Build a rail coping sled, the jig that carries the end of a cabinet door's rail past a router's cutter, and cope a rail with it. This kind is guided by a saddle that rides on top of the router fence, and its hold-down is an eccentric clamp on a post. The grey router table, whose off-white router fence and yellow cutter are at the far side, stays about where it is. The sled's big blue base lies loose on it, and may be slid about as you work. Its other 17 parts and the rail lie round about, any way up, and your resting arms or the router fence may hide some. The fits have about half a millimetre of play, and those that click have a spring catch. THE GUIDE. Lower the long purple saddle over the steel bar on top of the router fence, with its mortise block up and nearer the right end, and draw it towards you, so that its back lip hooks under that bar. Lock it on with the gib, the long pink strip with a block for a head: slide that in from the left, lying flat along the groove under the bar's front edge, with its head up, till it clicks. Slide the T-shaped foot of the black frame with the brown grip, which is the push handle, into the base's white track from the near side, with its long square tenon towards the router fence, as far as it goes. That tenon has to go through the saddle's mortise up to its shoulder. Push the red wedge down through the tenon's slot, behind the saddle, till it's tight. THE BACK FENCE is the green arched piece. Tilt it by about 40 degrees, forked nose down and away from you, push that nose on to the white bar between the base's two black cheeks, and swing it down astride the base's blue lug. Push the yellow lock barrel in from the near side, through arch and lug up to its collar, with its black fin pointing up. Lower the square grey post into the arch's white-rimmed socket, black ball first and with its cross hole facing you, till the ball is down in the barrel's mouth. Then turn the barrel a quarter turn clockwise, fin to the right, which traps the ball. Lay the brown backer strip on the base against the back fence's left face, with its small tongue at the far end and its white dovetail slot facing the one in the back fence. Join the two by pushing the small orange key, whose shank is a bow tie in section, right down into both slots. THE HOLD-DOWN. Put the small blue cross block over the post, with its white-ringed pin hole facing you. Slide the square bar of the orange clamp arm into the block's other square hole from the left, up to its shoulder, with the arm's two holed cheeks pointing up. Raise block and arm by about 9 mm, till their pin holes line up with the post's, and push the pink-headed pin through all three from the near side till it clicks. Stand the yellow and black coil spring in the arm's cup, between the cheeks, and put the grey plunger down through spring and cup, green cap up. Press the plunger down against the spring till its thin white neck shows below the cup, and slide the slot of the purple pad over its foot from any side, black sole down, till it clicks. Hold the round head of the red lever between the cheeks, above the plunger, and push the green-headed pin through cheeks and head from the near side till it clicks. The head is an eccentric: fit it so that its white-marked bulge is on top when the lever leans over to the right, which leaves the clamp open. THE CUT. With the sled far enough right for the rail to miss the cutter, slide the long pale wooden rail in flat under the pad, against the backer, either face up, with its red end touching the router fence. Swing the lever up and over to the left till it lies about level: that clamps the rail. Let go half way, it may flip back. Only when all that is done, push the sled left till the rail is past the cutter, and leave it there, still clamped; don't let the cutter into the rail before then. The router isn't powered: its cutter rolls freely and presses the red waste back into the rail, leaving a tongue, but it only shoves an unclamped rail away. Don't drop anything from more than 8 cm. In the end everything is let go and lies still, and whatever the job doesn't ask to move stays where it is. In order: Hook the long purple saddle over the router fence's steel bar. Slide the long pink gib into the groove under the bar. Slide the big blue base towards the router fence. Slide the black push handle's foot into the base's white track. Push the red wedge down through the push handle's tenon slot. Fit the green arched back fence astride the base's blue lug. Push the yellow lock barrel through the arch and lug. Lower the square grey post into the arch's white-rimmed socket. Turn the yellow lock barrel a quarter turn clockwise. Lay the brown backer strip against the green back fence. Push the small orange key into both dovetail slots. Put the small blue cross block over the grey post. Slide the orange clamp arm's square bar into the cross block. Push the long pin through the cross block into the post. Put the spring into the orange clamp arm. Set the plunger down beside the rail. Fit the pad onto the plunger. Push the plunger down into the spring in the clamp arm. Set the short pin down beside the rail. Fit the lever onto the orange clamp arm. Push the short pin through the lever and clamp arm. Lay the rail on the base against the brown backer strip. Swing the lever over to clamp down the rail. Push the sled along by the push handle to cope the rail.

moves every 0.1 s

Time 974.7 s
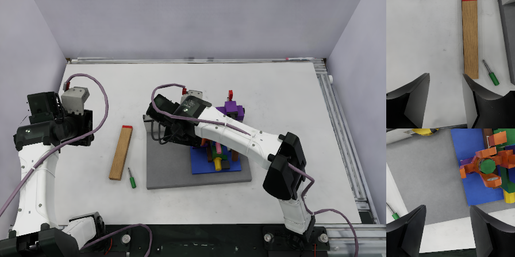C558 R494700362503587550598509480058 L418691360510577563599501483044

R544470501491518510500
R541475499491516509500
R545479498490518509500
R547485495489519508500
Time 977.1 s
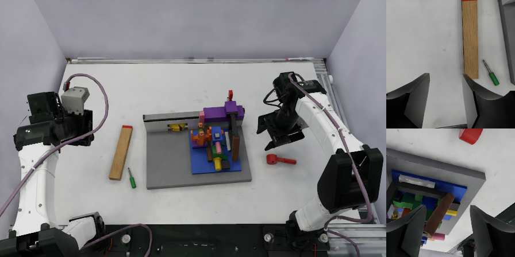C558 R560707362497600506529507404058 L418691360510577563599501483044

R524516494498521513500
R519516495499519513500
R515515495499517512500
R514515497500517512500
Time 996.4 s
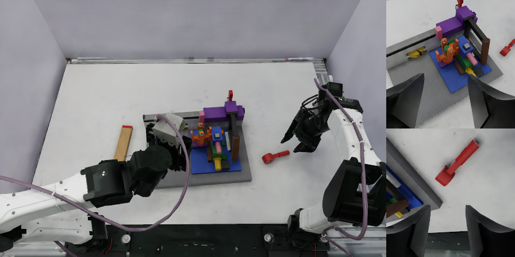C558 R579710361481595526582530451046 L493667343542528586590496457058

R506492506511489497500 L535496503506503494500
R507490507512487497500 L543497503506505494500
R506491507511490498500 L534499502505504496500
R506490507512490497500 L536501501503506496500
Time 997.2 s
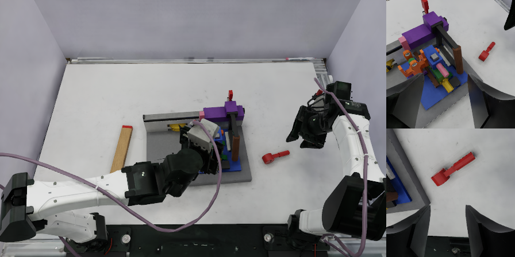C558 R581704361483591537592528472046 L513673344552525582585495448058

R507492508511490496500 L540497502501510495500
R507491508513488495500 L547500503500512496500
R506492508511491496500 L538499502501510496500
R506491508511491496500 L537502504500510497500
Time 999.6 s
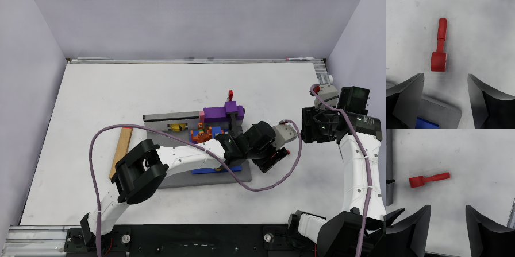C558 R588693361488580559598502518046 L564716355572560533542500409058

R502496510506497499500 L505512509499506506500
R502496509506498500500 L502515511499505506500
R502497509505498501500 L497517509499505507500
R502497509505499501500 L499514509499504506500
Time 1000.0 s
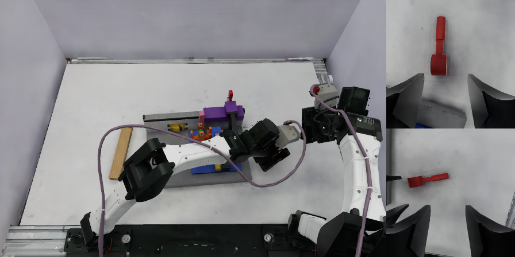C558 R589693361488579559598501519046 L566720356571565529537501407058

R502497509505499501500 L500512508500503504500
R501497509505499501500 L501510507500502503500
R501497509505499501500 L502510507
R501497509505499501500 L503508508
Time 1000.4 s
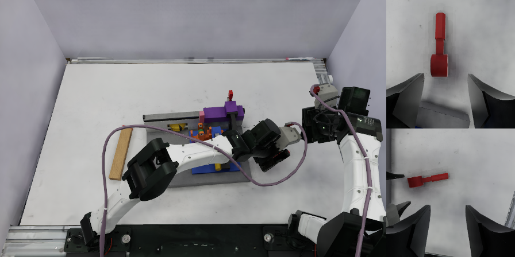C558 R589693361488579559598501519046 L566723357569567527535502406058

R501497509505499501500 L503507508
R501497509505499501500 L503506508
R501498508505499501500 L503503507
R501499506503500501500 L502501507
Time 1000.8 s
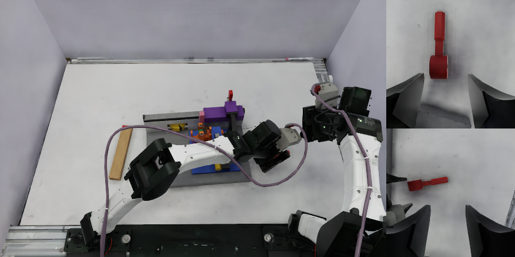C558 R589692363487578562598501520046 L567725357569568527535502406058

R500499504 L502500507
R500499503 L502499507
R500499502 L502499507
L502499507
L501500507
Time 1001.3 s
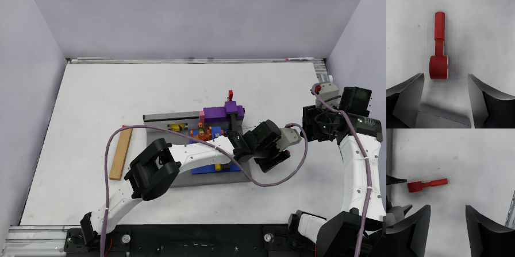C558 R589692363487577562598501520046 L567725357569567527535502406058

L501500507
L501501506
L501500506
L501500505
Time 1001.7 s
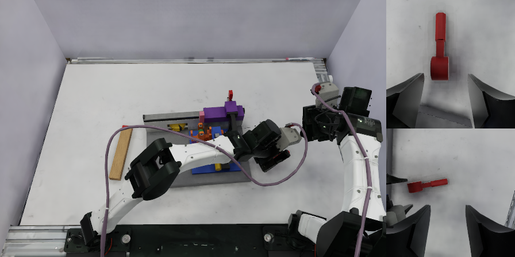C558 R589692364487577563598501520046 L567725357569567527535502406058

L501500505
L500500505
L500500505
L500500505
L500500505
L500500505
L500500504
L501499503
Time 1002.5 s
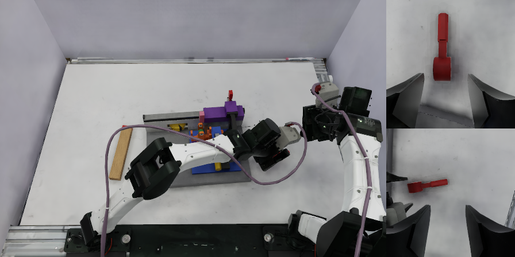C558 R589692364487577563598501520046 L567725358569567527535502406058

hold
L502499500
hold
hold
hold
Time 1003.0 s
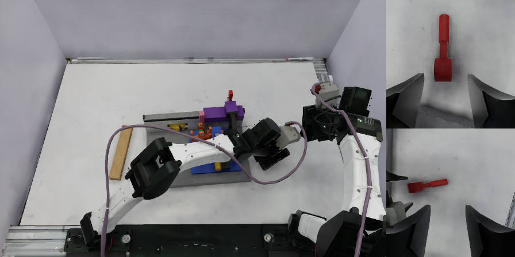C558 R589692364487577563598501520046 L567725359569567527535502406058

L503507501500500499489
L505513503500501499489
L507518505501501499491
L508519506
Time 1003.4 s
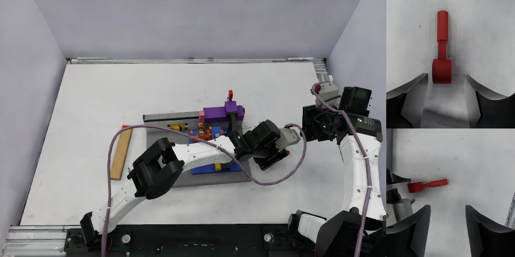C558 R589692364487577563598501520046 L567730359568568526534502406048

L507511506
L509504506502501497500
L510498506502500496500
L511498506502500496500
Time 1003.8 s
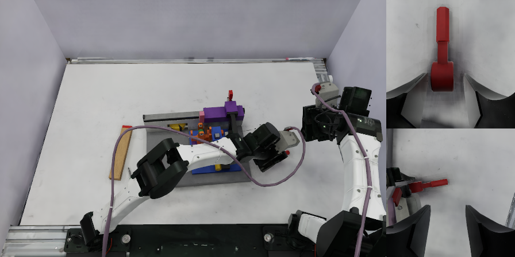C558 R589692364487577563598501520046 L568734360568569526534502406048

L510501505502500496500
L508504504501500497500
L507504503
L507502503
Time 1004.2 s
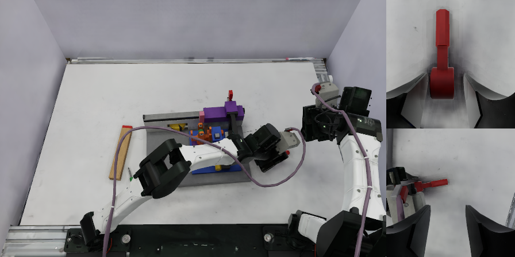C558 R589692364487577563598501520046 L570737360568568526534502406048

L507500503501500497500
L507497503502500497500
L505497503
L504497502
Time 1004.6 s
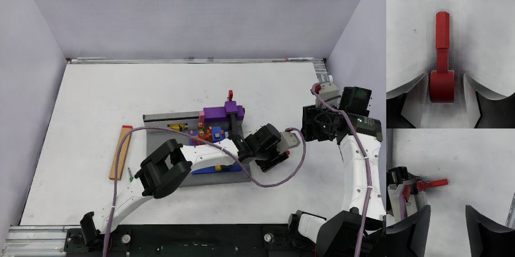C558 R589692364487577563598501520046 L570737361569568526534502406048

L504497502
L504497502
L504497502
L504497502
L504497502
L503497502
L503497502
L503497501
L502497501
L502497501
L502497501
L502497501
L502497501
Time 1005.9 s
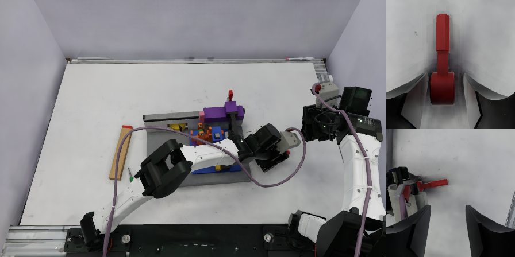C558 R589692364487577563598501520046 L571737361569567526533503406048

L502498501
L502498501
L501498501
L501498501
L501498501
L501498501
L501498501
L501498501
L501498501
hold
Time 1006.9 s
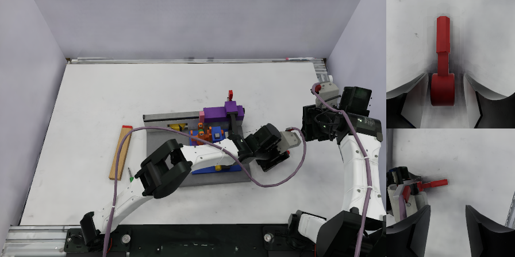C558 R589692364487577563598501520046 L571736361570566527533503406048

L500499500500500500460
L500499500500500500460
L500499500500500500465
L500499500500500500476
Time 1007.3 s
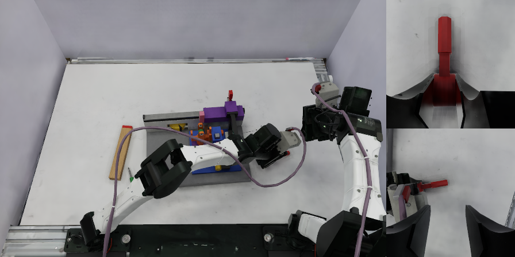C558 R589692364487577563598501520046 L571736361570566527533503406025

L500499500500500500476
L500500500500500500476
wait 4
L500489500
L500478500
L499464501500502500490
L498468500
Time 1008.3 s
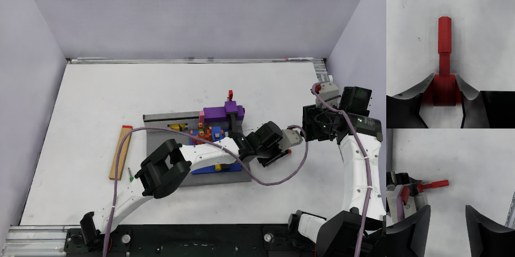C558 R589692364487577563598501520046 L572733361570566527533503406025

L497475499
R498502498 L497480499
R498502498 L498481498
R498502498 L499481499
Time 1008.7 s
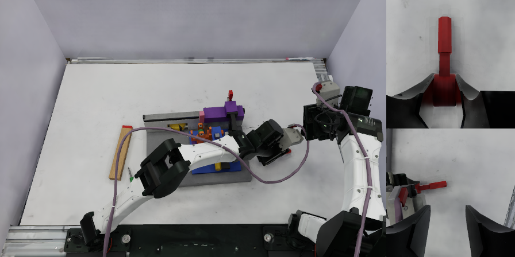C558 R589692364487576564598500519046 L571732361569568526532503405025

R498502498 L499480499
R498502498 L499480499
R498502498 L499480499
R498502498 L499480499
R499502498 L499480499
R499502498 L499480499
R499502498 L499480499
R499502499 L500480500
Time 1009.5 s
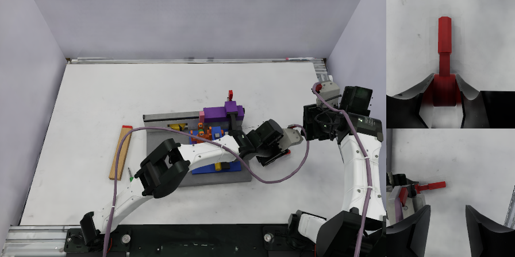C558 R589692364487576563598500519046 L571732361569568525532502405025

R499502499 L501481501
R499502499 L501485501
R499502499 L501489501
R499502498 L501489501
R499502498 L501489501
R499502499 L501489501
R499502499 L501489501
R499502499 L501489501
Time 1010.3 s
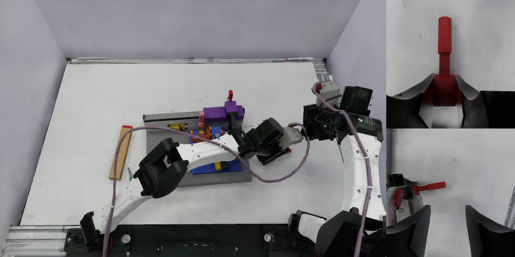C558 R589692364487576563598500519046 L571730361569568525532502405025

R499502499 L501490501
R499502499 L502490501
R499502498 L503492501
R500502498 L503493501
